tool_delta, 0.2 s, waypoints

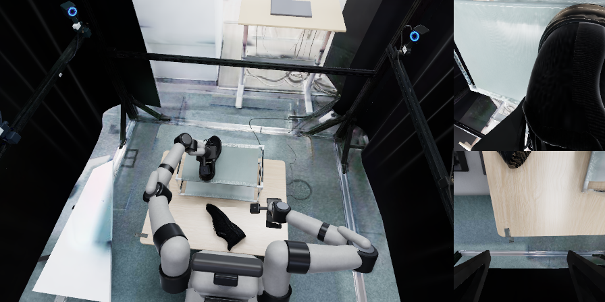R 232 1167 406, 1 100 2, 10 -2 99, 89. L -50 1128 697, 37 91 17, -93 36 7, 8. Camera 1418, 2 83 55, 100 -2 0

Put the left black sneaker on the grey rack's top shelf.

L502498508501500500524
